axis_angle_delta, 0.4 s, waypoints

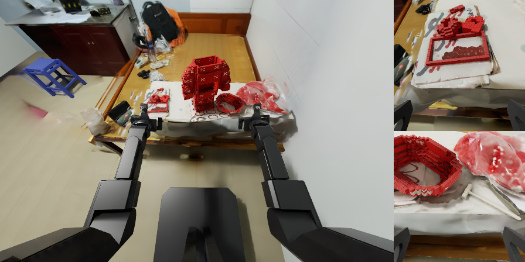R 603 -269 103, 84 -9 -53, 0 -99 16, 99. L 600 276 100, 83 8 -55, 0 -99 -14, 99. Base. Camera 217 23 622, 50 0 -86, 0 -100 0

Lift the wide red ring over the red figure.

left position: 0.0 0.0 0.0; gripper: 10.0
base: 1.9 0.6 0.0
